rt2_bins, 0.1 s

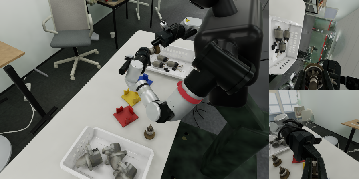R 337 -155 363, 55 82 -18, 83 -56 0, 8. L 360 -112 315, 12 -98 -14, 24 -11 96, 28. Camera 41 691 913, 31 -61 -73, -89 -45 0

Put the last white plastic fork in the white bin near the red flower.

0 128 128 134 128 128 128 255 128 128 128 128 128 128 255
